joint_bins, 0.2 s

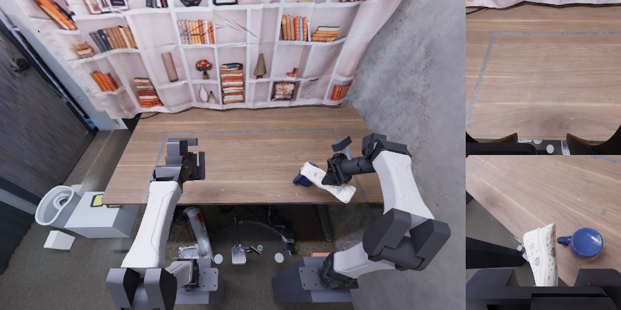R joints -21 91 86 -75 -40 -52, 295 -272 186, 34 56 -76, 62 -74 -26, 22. L joints -1 74 70 -43 -1 0, 330 247 205, 69 1 -72, 0 -100 -1, 73. Camera -68 77 822, 62 1 -78, -1 -100 -2

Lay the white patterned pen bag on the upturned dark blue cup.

132 144 143 135 130 136 40 128 128 128 128 128 128 252
